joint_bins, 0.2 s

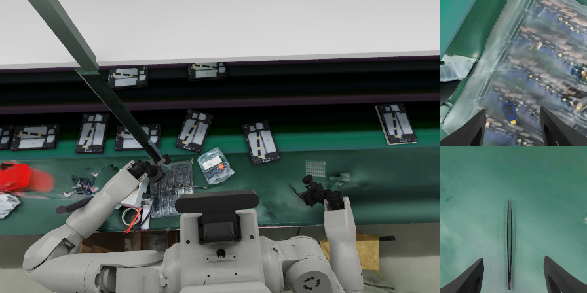R joints 44 -27 -29 122 6 -40 59, 284 -417 67, 41 33 -85, 55 -83 -7, 55. L joints 8 67 -38 -114 24 50 31, 436 281 70, 20 -27 -94, -85 -52 -3, 51. Camera 54 -10 1296, 38 -1 -93, -7 -100 -2

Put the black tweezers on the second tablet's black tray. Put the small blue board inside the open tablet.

128 128 128 128 128 128 128 157 128 128 128 128 128 128 128 144
